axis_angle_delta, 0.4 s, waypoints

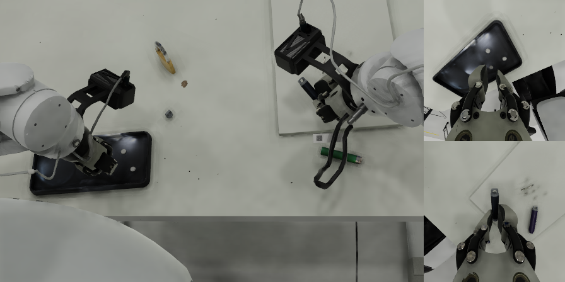R 482 -186 56, 33 47 -82, 80 -60 -2, 11. L 370 149 35, 15 -8 -99, -47 -88 0, 18. Camera 3 -215 860, 44 21 -87, 12 -98 -17

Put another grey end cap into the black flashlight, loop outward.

right position: 1.1 0.5 -1.4; rotation: -0.84 0.54 -0.08 17.0; gripper: 0.0
left position: 0.0 0.0 0.0; gripper: 1.8
